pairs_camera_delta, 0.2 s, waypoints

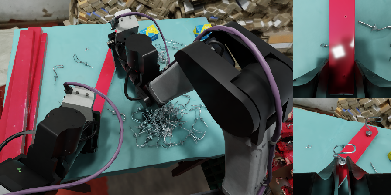R -95 -164 626, -47 -72 50, 88 -40 25, 12. L -152 77 539, 10 -40 91, 98 20 -2, 39. Camera 549, 7 -45 -89

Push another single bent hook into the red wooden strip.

R: position x=-1 y=+2 z=+11 rotation rx=-0.5 ry=+1.1 rz=-0.6 grip=-12 | L: rotation rx=+0.1 ry=+0.1 rz=-0.1 grip=-4
